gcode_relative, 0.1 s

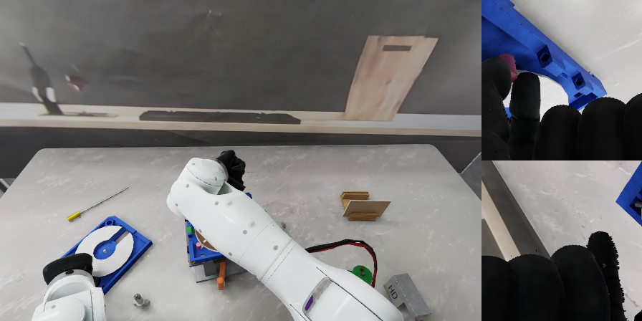R 542 -4 161, -4 -33 -94, -99 12 0, 30, tips 0 -129 185, 11 -163 190, 2 -129 114, 45 -151 89, 21 -128 75. L 352 361 39, 21 -13 -97, 54 84 0, 8, tips -14 153 199, -16 158 187, -16 130 115, -2 131 104, 11 127 97. Camera 86 -10 711, 72 0 -70, 1 -100 1

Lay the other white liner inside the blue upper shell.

T1 G91 G1 X0.0 Y0.0 Z0.0 A0.0 B0.0 C0.0 S32.5
T2 G91 G1 X-0.4 Y0.3 Z-3.1 A0.0 B0.0 C0.0 S0.0
